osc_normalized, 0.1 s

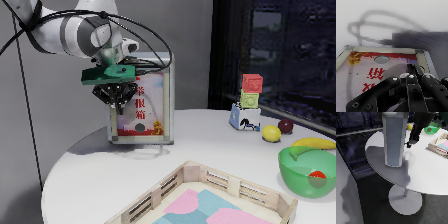R 582 303 133, 20 15 -97, -82 56 -8, 6. Camera 209 -503 473, 52 77 -37, 83 -56 0

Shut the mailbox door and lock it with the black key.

[-0.001, -0.003, 0.001, 0.000, 0.002, -0.005, 1.00]
